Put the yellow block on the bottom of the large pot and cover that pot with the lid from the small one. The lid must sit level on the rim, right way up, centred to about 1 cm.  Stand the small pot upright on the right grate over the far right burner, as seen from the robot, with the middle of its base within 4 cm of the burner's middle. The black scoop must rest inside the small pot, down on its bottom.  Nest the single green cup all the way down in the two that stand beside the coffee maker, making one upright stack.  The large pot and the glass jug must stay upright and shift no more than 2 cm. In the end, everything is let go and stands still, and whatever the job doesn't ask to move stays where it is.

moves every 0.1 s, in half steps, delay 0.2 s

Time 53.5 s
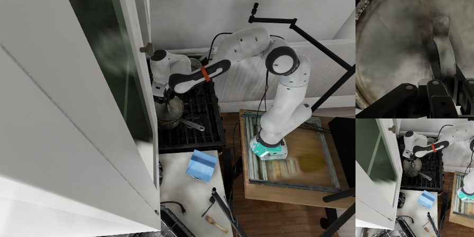C559 R483735411505600499589496545012e597640406

hold
hold
hold
hold
hold
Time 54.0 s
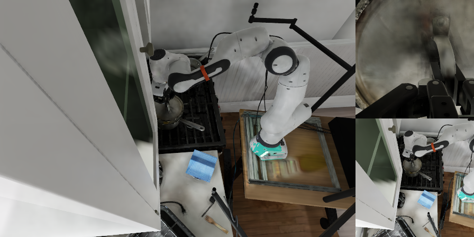C559 R483735411506600498589495545012e596641406

R500514500
R500528500498498499490
R498540499
R499546497
R498544496
R495540497
R495528497
R496518495
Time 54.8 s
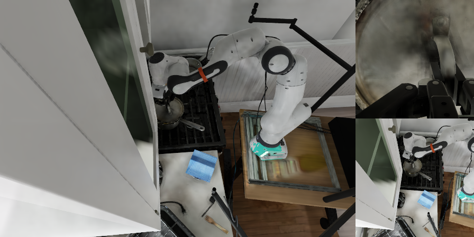C559 R484741411509600498588494546012e594643408

R496512495
R498508496
R499506497
R503504499
R504500500
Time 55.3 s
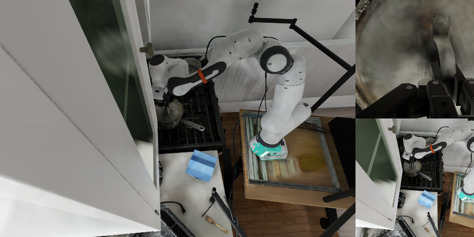C559 R483744411507600497589495546012e593643409

R506498501
R506498501
R505498503
R505498503
R503498502
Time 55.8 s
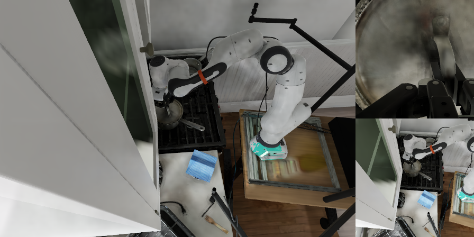C559 R483744411506600498589495546012e594643409

hold
hold
hold
hold
hold
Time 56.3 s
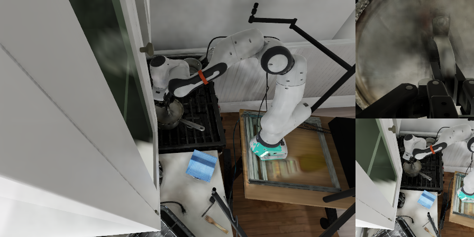C559 R483744411507600498589495546012e594643409

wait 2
R499498497498500499516
R499498497498500499516
R499496497498500499516
R499498497498500499508
R499478497
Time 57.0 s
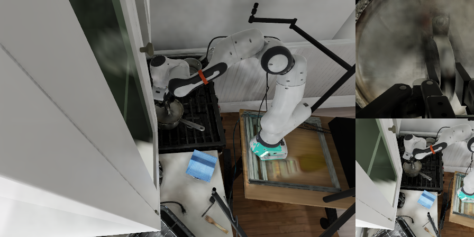C559 R483744411506600498589495545024e594643408

R501458498
R507434493498502499500
R515418488501504498500
R536442466502514497500
R553470446504522498500
